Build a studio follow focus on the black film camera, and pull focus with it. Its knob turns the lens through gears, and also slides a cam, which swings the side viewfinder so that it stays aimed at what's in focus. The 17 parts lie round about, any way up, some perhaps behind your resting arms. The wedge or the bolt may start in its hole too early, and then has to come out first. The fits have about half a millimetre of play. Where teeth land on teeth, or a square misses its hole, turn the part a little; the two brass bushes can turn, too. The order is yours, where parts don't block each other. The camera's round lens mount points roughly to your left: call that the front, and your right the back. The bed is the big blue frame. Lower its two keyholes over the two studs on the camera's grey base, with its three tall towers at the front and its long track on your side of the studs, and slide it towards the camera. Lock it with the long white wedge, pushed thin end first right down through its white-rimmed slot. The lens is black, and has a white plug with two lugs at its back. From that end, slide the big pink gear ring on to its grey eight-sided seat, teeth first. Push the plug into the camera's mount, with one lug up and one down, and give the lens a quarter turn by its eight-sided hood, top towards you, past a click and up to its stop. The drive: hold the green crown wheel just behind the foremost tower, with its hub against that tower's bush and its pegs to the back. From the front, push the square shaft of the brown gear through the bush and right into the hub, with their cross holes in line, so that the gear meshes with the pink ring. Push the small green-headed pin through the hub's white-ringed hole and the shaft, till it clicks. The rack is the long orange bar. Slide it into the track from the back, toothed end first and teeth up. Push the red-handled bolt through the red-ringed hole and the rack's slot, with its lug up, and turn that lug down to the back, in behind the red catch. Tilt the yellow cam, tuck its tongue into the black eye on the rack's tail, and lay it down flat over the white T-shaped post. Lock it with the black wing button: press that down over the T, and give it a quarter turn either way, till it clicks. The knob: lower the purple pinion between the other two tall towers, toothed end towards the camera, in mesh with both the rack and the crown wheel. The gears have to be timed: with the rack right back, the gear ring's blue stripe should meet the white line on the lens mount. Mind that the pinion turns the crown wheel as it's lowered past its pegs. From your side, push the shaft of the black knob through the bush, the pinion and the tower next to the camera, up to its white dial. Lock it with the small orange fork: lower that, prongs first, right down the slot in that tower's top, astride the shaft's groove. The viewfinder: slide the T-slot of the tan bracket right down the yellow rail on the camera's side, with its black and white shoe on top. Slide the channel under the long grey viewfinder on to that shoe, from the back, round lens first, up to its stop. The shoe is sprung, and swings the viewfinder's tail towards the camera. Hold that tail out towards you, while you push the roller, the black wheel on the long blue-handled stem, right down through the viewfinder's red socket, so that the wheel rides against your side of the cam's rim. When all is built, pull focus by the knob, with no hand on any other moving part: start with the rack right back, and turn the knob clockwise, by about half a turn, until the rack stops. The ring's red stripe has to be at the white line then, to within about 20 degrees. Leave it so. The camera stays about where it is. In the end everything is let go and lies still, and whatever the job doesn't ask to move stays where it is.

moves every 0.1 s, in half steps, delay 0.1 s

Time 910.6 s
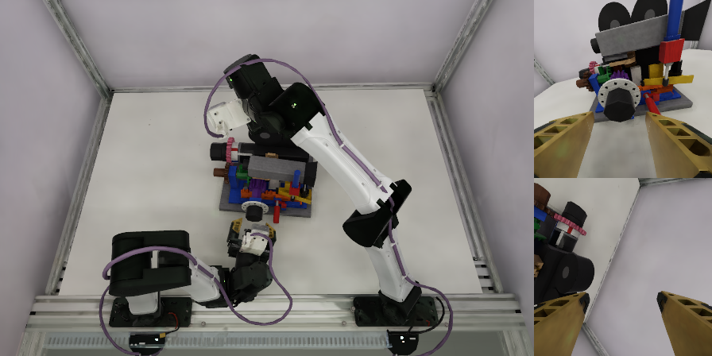C561 R489659391478560577461423550082 L488725344510509599597521488063

L509498525510508548500
L511496524507508533500
L512498523506508520500
L514496522505510511500
